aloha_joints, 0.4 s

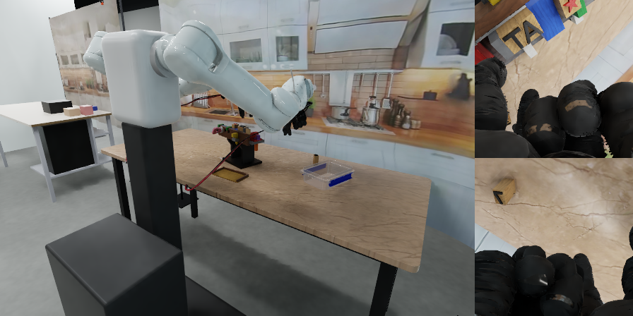R joints -47 -54 55 -72 -50 -24 49, 579 -234 169, -23 22 -95, -97 -15 20, 50, tips -20 -119 196, -20 -183 196, 6 -121 124, 17 -127 123, 27 -118 106. L joints -144 81 154 -99 75 17 -83, 466 -66 253, 3 5 -100, 97 -24 2, 34, tips -9 115 197, -14 161 201, 3 115 136, 20 117 137, 34 114 113. Camera -528 -766 485, 75 57 -34, 60 -80 0
[-2.517, 1.407, 2.688, -1.730, 1.311, 0.303, -1.442, 0.36, -0.009, 0.115, 0.197, -0.014, 0.161, 0.201, 0.003, 0.115, 0.136, 0.020, 0.117, 0.137, 0.034, 0.114, 0.113, -0.820, -0.947, 0.962, -1.257, -0.876, -0.419, 0.862, 0.54, -0.020, -0.119, 0.196, -0.020, -0.183, 0.196, 0.006, -0.121, 0.124, 0.017, -0.127, 0.123, 0.027, -0.118, 0.106]

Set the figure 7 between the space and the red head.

[-2.517, 1.407, 2.688, -1.730, 1.311, 0.303, -1.442, 0.39, -0.008, 0.115, 0.197, -0.014, 0.161, 0.201, 0.003, 0.115, 0.136, 0.020, 0.117, 0.137, 0.033, 0.114, 0.113, -0.805, -0.941, 0.833, -1.269, -1.158, -0.450, 0.694, 0.38, -0.015, -0.123, 0.195, -0.016, -0.177, 0.195, 0.006, -0.121, 0.123, 0.017, -0.127, 0.123, 0.027, -0.118, 0.106]
